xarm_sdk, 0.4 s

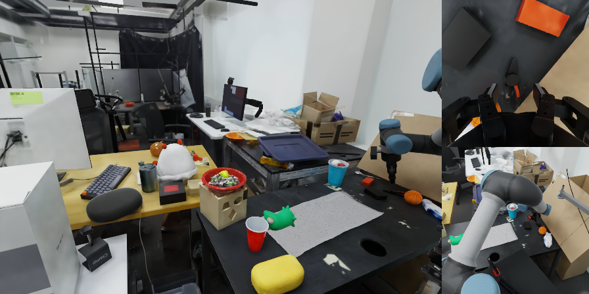R 411 -658 85, -20 -25 -95, 28 -94 19, 49. Camera 253 596 579, 71 -61 -34, -65 -76 1
arm.set_servo_cartesian([411.0, -657.9, 84.8, 168.7, 15.0, 13.4])
arm.set_gripper_position(491)

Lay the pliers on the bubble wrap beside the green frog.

arm.set_servo_cartesian([403.9, -661.3, 47.7, 173.0, 15.1, 15.9])
arm.set_gripper_position(371)
